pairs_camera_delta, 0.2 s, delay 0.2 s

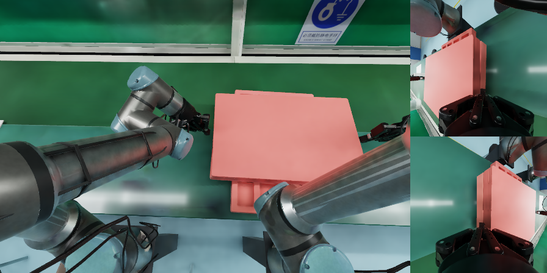R 570 9 708, -57 32 76, -82 -29 -50, 0. L 7 -19 737, 59 44 68, -80 18 57, 0. Camera 754, -3 -43 -90

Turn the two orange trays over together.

R: position x=+3 y=+4 z=+2 rotation rx=+0.4 ry=-7.1 rz=+3.7 | L: position x=-4 y=+2 z=+3 rotation rx=-11.1 ry=+16.4 rz=+13.4 grip=+1
